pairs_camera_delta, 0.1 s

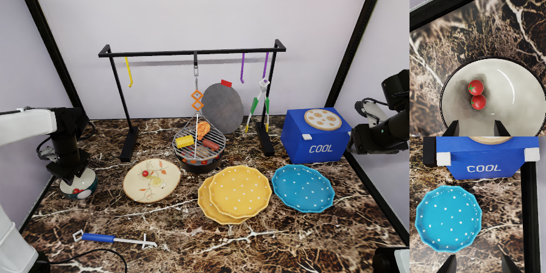R 411 30 616, 0 34 94, 100 -2 0, 45. L -417 133 734, -22 73 65, 38 -55 75, 34. Camera 659, -2 -76 -65

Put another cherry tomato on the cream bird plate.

R: position x=+0 y=+0 z=+0 grip=+1 | L: position x=-1 y=+5 z=+5 rotation rx=-0.1 ry=+0.2 rz=+0.0 grip=+1
